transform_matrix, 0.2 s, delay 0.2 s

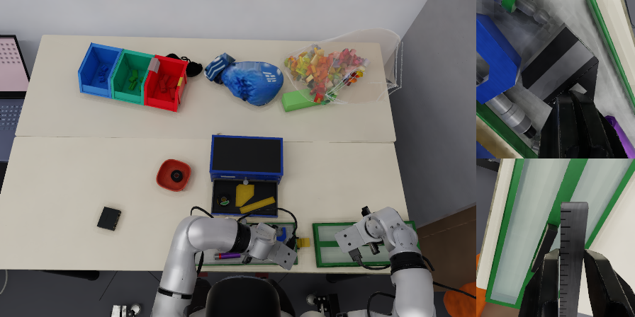R 233 -299 108, 2 0 -100, 91 42 2, 16. L 200 -48 32, -1 -2 -100, -89 46 0, 0. Camera 63 20 1018, 37 0 -93, 3 -100 2
right matrix: -0.415 0.910 0.017 0.233 0.910 0.415 0.002 -0.299 -0.005 0.016 -1.000 0.108; gripper: 0.016
left matrix: -0.463 -0.886 -0.011 0.200 -0.886 0.463 -0.016 -0.048 0.020 0.003 -1.000 0.032; gripper: 0.000

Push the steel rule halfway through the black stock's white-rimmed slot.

right matrix: -0.417 0.909 0.018 0.233 0.909 0.417 0.003 -0.299 -0.005 0.017 -1.000 0.108; gripper: 0.000
left matrix: -0.463 -0.886 -0.010 0.203 -0.886 0.463 -0.005 -0.036 0.009 0.006 -1.000 0.028
